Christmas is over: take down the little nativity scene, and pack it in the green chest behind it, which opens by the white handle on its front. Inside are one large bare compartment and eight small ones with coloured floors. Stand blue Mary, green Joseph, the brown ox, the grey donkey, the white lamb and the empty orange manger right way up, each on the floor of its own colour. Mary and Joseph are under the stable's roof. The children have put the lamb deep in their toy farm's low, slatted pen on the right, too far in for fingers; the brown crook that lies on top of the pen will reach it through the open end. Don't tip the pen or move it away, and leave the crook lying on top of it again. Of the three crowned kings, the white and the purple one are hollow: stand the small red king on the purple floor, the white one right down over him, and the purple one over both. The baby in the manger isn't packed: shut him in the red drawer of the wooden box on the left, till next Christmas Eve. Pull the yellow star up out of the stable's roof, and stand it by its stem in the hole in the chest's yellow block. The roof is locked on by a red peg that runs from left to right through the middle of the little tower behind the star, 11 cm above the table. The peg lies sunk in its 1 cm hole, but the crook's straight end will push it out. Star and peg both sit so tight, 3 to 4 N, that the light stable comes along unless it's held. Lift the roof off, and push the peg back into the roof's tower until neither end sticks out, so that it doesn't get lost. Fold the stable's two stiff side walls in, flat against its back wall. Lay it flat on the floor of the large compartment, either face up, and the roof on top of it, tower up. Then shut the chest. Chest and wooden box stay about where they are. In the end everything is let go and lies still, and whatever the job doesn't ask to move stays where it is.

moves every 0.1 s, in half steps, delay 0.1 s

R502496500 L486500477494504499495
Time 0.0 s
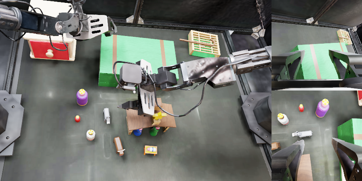C559 R515653325437578505492487599054 L505642378559554560423560522053

R504488502 L470500453490508501495
R515478507500502498468 L458494438488510503500
R525464516502502496468 L452494431488510503500
R528452523502502496481 L452496435487510505500
R541448534503506492500 L447502439489506509500
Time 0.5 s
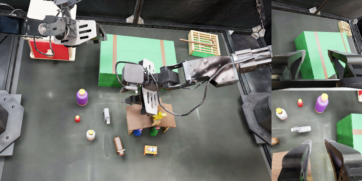C559 R518652326441580506492487599024 L498643368561559552423561521049

R554450543503508488500 L441510442489504511500
R558454544503506486500 L441510446493504515500
R560476546503506486500 L436516452494502520500
R562498548501506486500 L432522456494500522500
R560510544501506486500 L433524462494498522500
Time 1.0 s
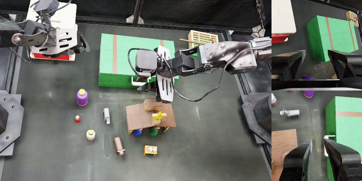C559 R530647334451587511494484599022 L485644356557568546419557516049

R537532538501504488500 L433528470493494528500
R517552530501504490500 L432530480495492534500
R502544518 L451524485497496528500
R499526512 L458520496499494530500
R497508506 L457522504499490534500
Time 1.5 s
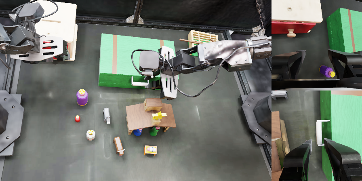C559 R537655340459590512495484599022 L472649351541579546410543508049

R498502504 L461518512500490540500
L468510523504490541500
R496494504 L475502532510488539500
R496488504500500504500 L481498532513490535500
R494488503 L492494525510494525500
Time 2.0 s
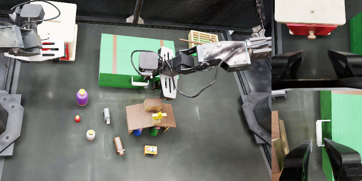C559 R537656341459590512495484599022 L462654354511586550401514497049

R493488505 L498500520507498515500
R496490504 L502506518503500506500
R496490504 L504508516504500504500
R496488502 L503508516
R496490502 L501510514502498504500
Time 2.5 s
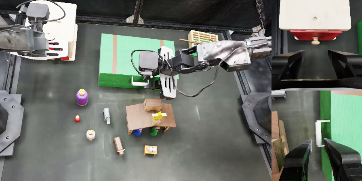C559 R537656341459590512495484599022 L461655358502585553400505496049

R496488502 L501510514
R496490504 L499510512502498504500
R496490502 L501504510
R498492500 L499502506
R496492500 L502500504
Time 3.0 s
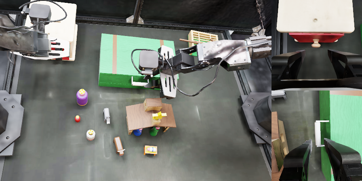C559 R537655341458590512495484599022 L461657360500584554400503495049

R496496500
R496496500
hold
hold
L502498502
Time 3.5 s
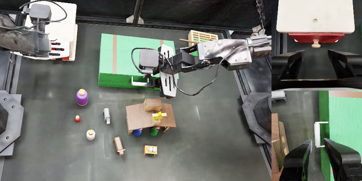C559 R536654341458590512495484599022 L461657360500584554400503495049

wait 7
R494494501502500502500 L506502501500494502500
R486484501502500504500 L512502499500490502500
R486504503 L512506497500488504500
R488528503 L518504496500488502500
R487546505498502498500 L512502497500492502500
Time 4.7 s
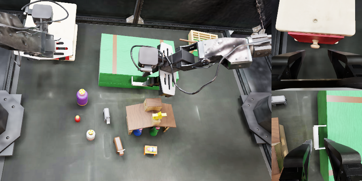C559 R534652342456589513495483599022 L462658360495584553401502488049

R487552507 L508500497
R493540507 L502502496
R497524506 L502500496
R500516504 L502512502
R498512504 L501520508
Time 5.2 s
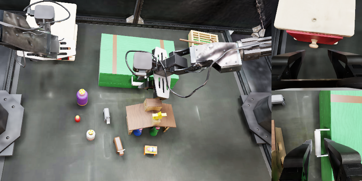C559 R532658342456589512495484599022 L463659361492584553401501484049

R500514504 L497526510
R500508504 L493518505
R502506500 L490518503
R504506500 L492520503
R506508499500500496500 L490522503
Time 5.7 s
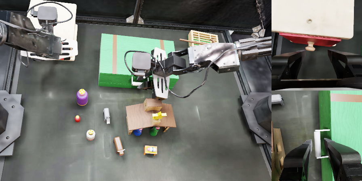C559 R532659342456589512496484599022 L464661363494584554401502485049

R508510499 L488522503
R510512499 L488522501
R508508497 L490518499
R508508497 L488514497
R508508497 L488512495
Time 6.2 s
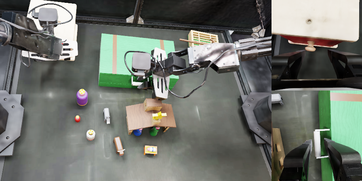C559 R532660342457589513496484599022 L464664365494584554401502485049

R508510497 L490508495
R508510497 L491508493
R508508497 L491508493
R508510499 L491508493
R504504498 L492506495
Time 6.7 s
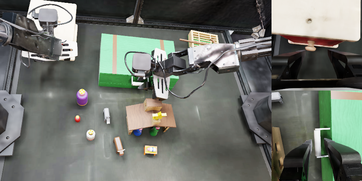C559 R533660342457589513496484599022 L464665364493584553401502485049

L494502495
hold
hold
hold
R500500500500500500478 L498500500500500500463
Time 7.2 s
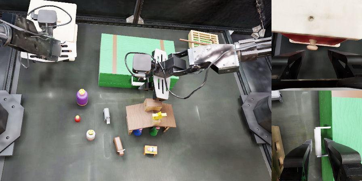C559 R533661342458590513496484599022 L463665364493584553401501485049

R500500500500498500478 L500498500500500500463
R500500500500498500490 L500500500500500500476
R500498500500498500489 L500500500500500500495
R498500498500498500489
hold
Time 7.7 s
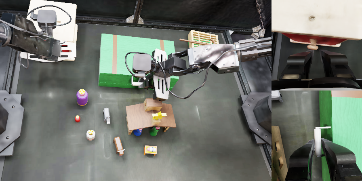C559 R533661342458590513496484599012 L463665364493585553401501485012

hold
R497468506504500502490 L503496486502500498500
R499442514506500503490 L507492470
R497436514506500505490 L509492471502502498500
R492422519507500507490 L510498461
R492416523507500507490 L508502455
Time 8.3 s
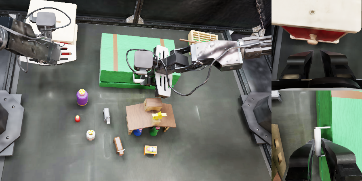C559 R534657344459590514495482598012 L463664360494584554401502485012

R491406533509500507490 L509502445
R493404537509502507490 L509502445
R492408543509502507490 L507502444
R492410547509500507490 L507502446
R493412552509500509490 L505502464
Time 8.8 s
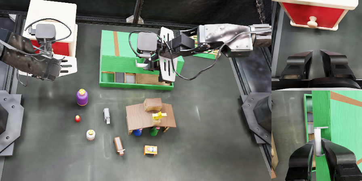C559 R534644351459589519495476597012 L465664349494584554401503485012

R493414556511500509490 L499502484
R492426562511502507490 L497502494
R492434564512502505490
R492442570512500505490 L496506498
R491448573510502505490 L494510497498500504500
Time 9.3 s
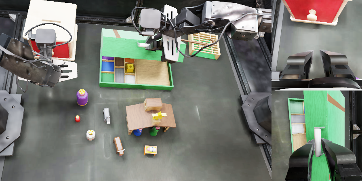C559 R533633362459588525495470595012 L466664346494584554401503485012

R491456575510502505490 L496508498
R491462577510502503490 L498506498
R491468579510502503490 L496504500
R493474580510502503490
R493482580510502505490
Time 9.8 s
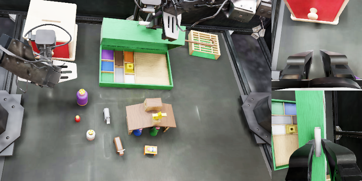C559 R532626377458585531494464593012 L466665346494584554401502485012

R494488582510502503490
R494494584510504503490
R494500582508504503490
R495502554504504502490
R498506548504504502490
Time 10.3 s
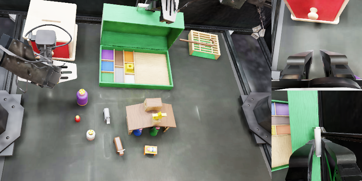C559 R532625393457582537494457590012 L465665346493584553401502485012

R498508546504502500490
R498510548504502500490
R499508534
R498508526502502500490
R500510524
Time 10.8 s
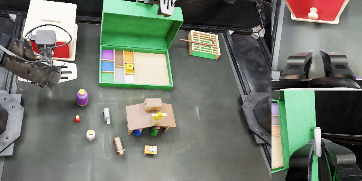C559 R531626401457581540495454589012 L465665346493584553401501485012

R498508524
R498510520500502500490
R500508520
R498508518502502500490
R498508518
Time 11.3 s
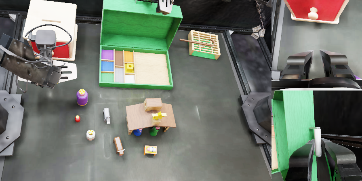C559 R531627406456580541495452588012 L465665346493584553401501485012

R499508514
R499506508
R500502504
hold
hold
hold
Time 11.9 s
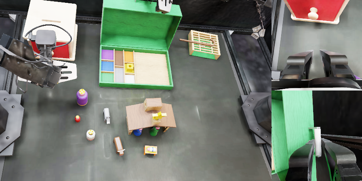C559 R531628408457580542495452587012 L465665346493584553401501485012

hold
hold
hold
L494498518500504500537
L489498537500508500537
L485494553502510498523
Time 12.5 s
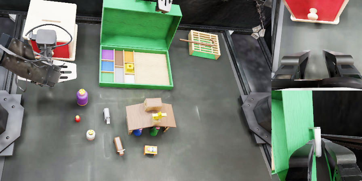C559 R531628408457580542495452587012 L465665347494584553401500488034

L483494555502510496505
L487494553502510496500
L491494549500508496500
L495496534
L501496530
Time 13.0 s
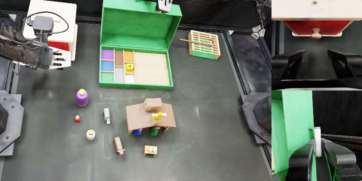C559 R531628408457580542495452587012 L460665358497585553400500495048

L505496529
L507496531
L508492525
L510492521
L512492521
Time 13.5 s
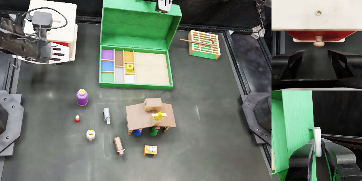C559 R531628408457580542495452587012 L459666362498585553400500495048

L510492525
L510492527
L510492527
L510492519
L511490513
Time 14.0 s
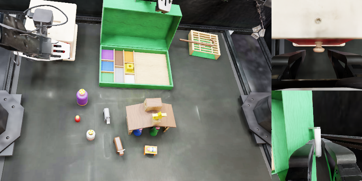C559 R531628408457580542495452587012 L459666365498585553400500495048

L513490511
L513490509
L511490511
L511490509
L509492509
L504496504
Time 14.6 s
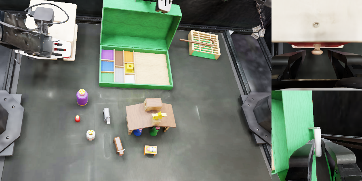C559 R531628408457580542495452588012 L460666366498585553400501495048

L502498502
hold
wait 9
L500500500500500500463
L502498500502500500463
L502498500502500500476
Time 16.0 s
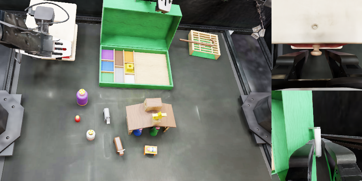C559 R531628408457580542495452588012 L460665366499584554400502495030

L502500500500500500488
L502500500500502500488
L500500500500500500488
L500500478
L502500458
L503500442
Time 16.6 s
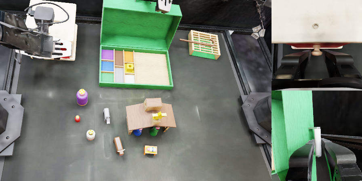C559 R531628408457580542495452588012 L460665366499584554400502495025

L502504438
L500504458
L498504460
L494504461
L496504459
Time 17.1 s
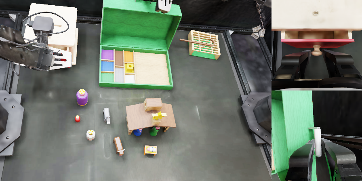C559 R531628408457580542495452588012 L462664356499584554400503495025

L495506471
L494506475
L494506477
L494506475
L494506477
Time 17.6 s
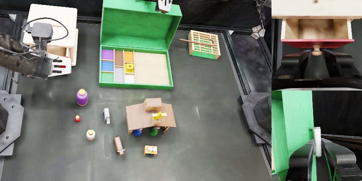C559 R531628408457580542495452588012 L462664351499584555400503495025

L494506477
L494506477
L494506481
L493506487
L493506491
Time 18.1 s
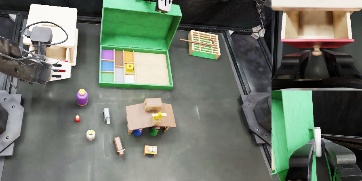C559 R531628408457580542495452588012 L463664347499584555400503495025

L493506493
L493506493
L494506495
L494506495
L494504497
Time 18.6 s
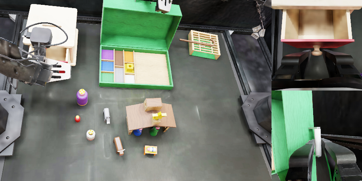C559 R531628408457580542495452588012 L463665347500584554400503495025

L494504499
L494504499
L496502500
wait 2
L498502496
L501504490
L503504490
L501504492
hold
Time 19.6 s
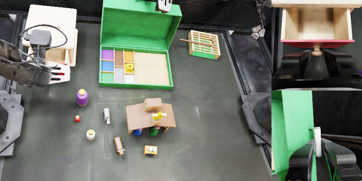C559 R531628408457580542495452588012 L462665345499584554400502495025

hold
hold
hold
hold
hold
hold
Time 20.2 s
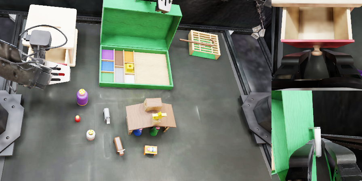C559 R531628408457580542495452588012 L462665345499584554400502495025

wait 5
L501502494
L501502488
L501502486
L501502484
L502502482
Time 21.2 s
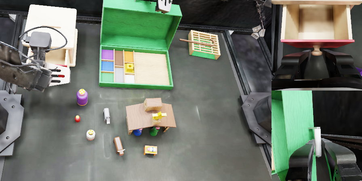C559 R531628408457580542495452588012 L462665344499584555400502494025

L501502484
L499502490
L501502494
hold
hold
